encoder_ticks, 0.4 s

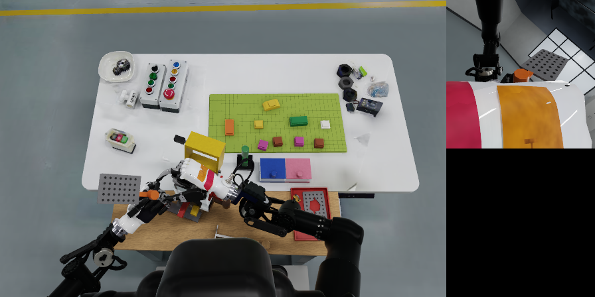R joints 48 -9 19 88 -78 -24 21, 301 146 310, -54 84 9, 63 33 70, 49, tips -72 104 182, -80 180 201, -69 120 145, -87 120 134, -108 124 127. L joints 10 41 -58 -103 10 -37 -19, 288 176 309, 2 -30 95, 79 -59 -20, 23, tips -1 142 170, 5 190 183, 17 144 132, 32 153 122, 53 161 116. Camera 19 -29 1207, 41 2 -91, 2 -100 -2
2591,1948,2264,3048,1159,1773,2291,49,-72,104,182,-80,180,201,-69,120,145,-87,120,134,-108,124,127,2166,2515,1383,872,2157,1627,1831,23,-1,142,170,5,190,183,17,144,132,32,153,122,53,161,116

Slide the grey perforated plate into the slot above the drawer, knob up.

2598,1966,2263,3039,1154,1770,2290,49,-72,105,182,-80,179,201,-69,120,145,-87,120,134,-108,124,127,2166,2515,1383,872,2157,1627,1831,7,-1,142,170,5,190,183,17,144,132,32,153,122,53,161,116
